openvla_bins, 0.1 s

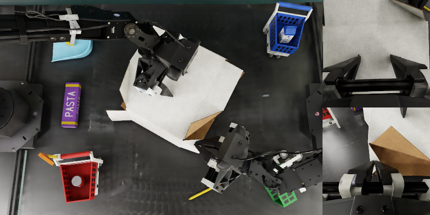R 93 92 683, -70 -25 67, 49 -84 21, 0. L 35 -65 687, 50 45 74, -49 85 -19, 63. Camera 802, -3 -24 -97

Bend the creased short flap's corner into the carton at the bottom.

128 128 129 128 128 128 0 128 127 128 129 128 128 236
